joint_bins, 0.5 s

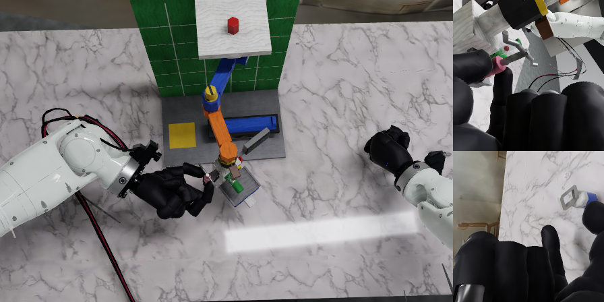R joints -16 -29 -41 -74 -84 25 -16, 504 -419 65, 44 -47 -76, -73 -68 0, 36, tips -21 -132 200, -8 -174 194, -30 -137 94, -13 -136 82, 2 -128 80. L joints 21 -47 9 -81 133 40 68, 386 12 208, 54 -77 -33, -82 -57 -2, 11, tips -25 157 181, -17 164 175, -29 139 86, -18 136 76, 1 130 70. Camera 165 -24 1124, 29 0 -96, -2 -100 0

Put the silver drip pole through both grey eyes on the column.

128 128 128 128 128 128 128 98 128 128 128 128 128 128 128 128 128 128 128 128 128 128 128 128 128 128 126 129 128 126 0 128 128 128 128 128 128 128 128 128 128 128 128 128 128 128
